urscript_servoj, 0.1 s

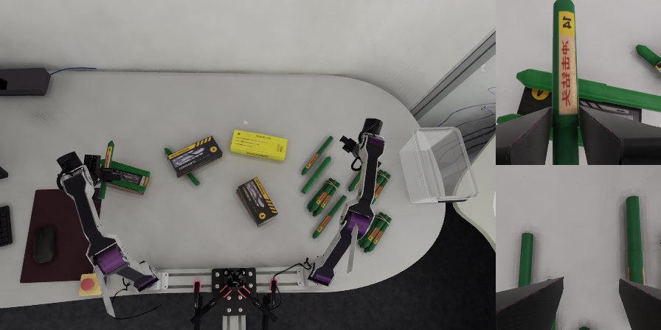R joints -20 122 109 -60 6 21, 444 -472 143, 24 -19 -95, -65 -76 -1, 48. L joints 31 100 77 -43 18 31, 378 457 155, 50 -4 -86, -6 -100 1, 21. Camera -7 14 1301, 33 -6 -94, -2 -100 5
servoj([-0.3479, 2.1239, 1.9022, -1.0417, 0.0975, 0.3581]) # right
rq_move(118) # right
servoj([0.5392, 1.7366, 1.3457, -0.7507, 0.3058, 0.5453]) # left
rq_move(195) # left

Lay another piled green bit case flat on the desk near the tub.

servoj([-0.3332, 2.1105, 1.8994, -1.0634, 0.1045, 0.3645]) # right
rq_move(116) # right
servoj([0.5447, 1.7187, 1.3748, -0.7739, 0.3147, 0.5477]) # left
rq_move(255) # left
